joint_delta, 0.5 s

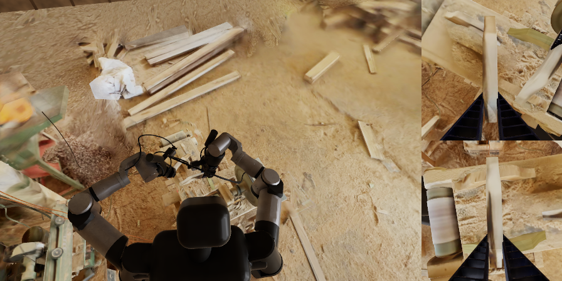R joints -83 -37 50 -71 -92 88 -145, 437 -22 77, -11 41 -91, 97 25 0, 20. L joints -86 74 -68 -108 86 60 69, 461 133 119, 39 -32 -87, -63 -77 0, 20. Camera -117 -41 1228, 56 -3 -83, -8 -100 -2

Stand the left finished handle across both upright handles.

R515502505497508488496480 L500499501501501500500480
